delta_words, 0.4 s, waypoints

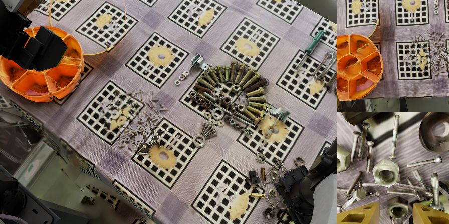R 265 730 82, -1 100 0, 39 0 -92, 26. L -216 438 313, 29 88 37, 78 1 -63, 94. Camera 749, 0 93 37, 100 0 0

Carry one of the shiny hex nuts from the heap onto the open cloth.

R left 1 down 1 near 1 tipaway 0 L right 0 tipaway 0
